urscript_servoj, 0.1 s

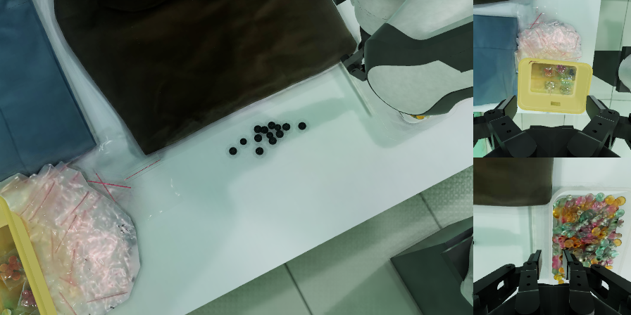R joints 16 -4 -8 -162 -13 148 -25, 321 -274 79, -15 -13 -98, 0 -99 13, 28. L joints 1 -41 -1 -154 -1 112 45, 324 308 313, -1 -1 -100, -100 -2 1, 85. Camera 138 66 854, 21 -12 -97, -48 -88 0
servoj([0.2858, -0.0617, -0.1400, -2.8245, -0.2245, 2.5790, -0.4277]) # right
rq_move(171) # right
servoj([0.0183, -0.7167, -0.0169, -2.6925, -0.0189, 1.9595, 0.7801]) # left
rq_move(0) # left

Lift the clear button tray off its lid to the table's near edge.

servoj([0.2846, -0.0447, -0.1413, -2.8284, -0.2312, 2.6021, -0.4222]) # right
